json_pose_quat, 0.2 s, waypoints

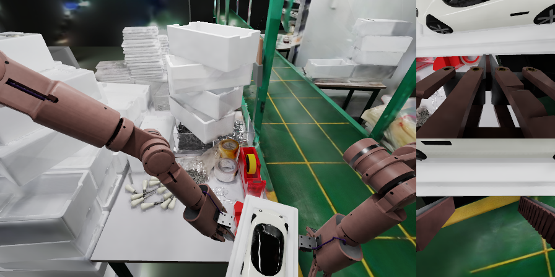R 253 -234 114, 5 17 -98, 94 -34 -1, 81. L 322 -59 135, 3 -44 -90, -92 33 -20, 0. Base. Camera 58 -2 675, 79 0 -61, 0 -100 0
{"right": {"position": [0.253, -0.234, 0.114], "rotation": [0.055, -0.817, -0.570, -0.072], "gripper": 0.081}, "left": {"position": [0.322, -0.059, 0.135], "rotation": [0.112, 0.542, -0.809, 0.196], "gripper": 0.000}, "base": [0.000, 0.000, 0.000]}

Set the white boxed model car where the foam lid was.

{"base": [-0.004, 0.009, 0.000]}
